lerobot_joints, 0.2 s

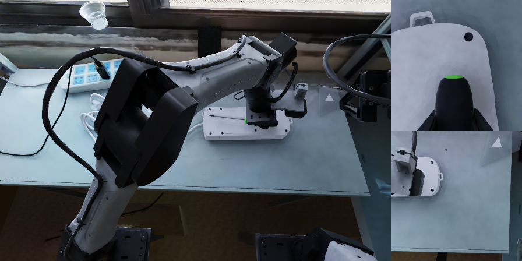R joints -17 69 81 -78 -8 -17, 248 -279 263, 42 1 -91, 3 -100 0, 98. L joints -44 134 110 -53 20 49, 320 -164 52, -8 -39 -92, -99 11 4, 24. Camera 55 6 554, 42 4 -91, 4 -100 -2
{"right_j1.pos": -16.5, "right_j2.pos": 69.5, "right_j3.pos": 80.8, "right_j4.pos": -77.9, "right_j5.pos": -7.7, "right_j6.pos": -16.6, "right_grip.pos": 100, "left_j1.pos": -44.4, "left_j2.pos": 133.7, "left_j3.pos": 110.3, "left_j4.pos": -53.4, "left_j5.pos": 19.5, "left_j6.pos": 48.9, "left_grip.pos": 25}

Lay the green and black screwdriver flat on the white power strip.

{"right_j1.pos": -16.5, "right_j2.pos": 69.5, "right_j3.pos": 80.8, "right_j4.pos": -77.9, "right_j5.pos": -7.7, "right_j6.pos": -16.6, "right_grip.pos": 100, "left_j1.pos": -44.2, "left_j2.pos": 132.4, "left_j3.pos": 107.8, "left_j4.pos": -49.5, "left_j5.pos": 19.4, "left_j6.pos": 48.6, "left_grip.pos": 14}
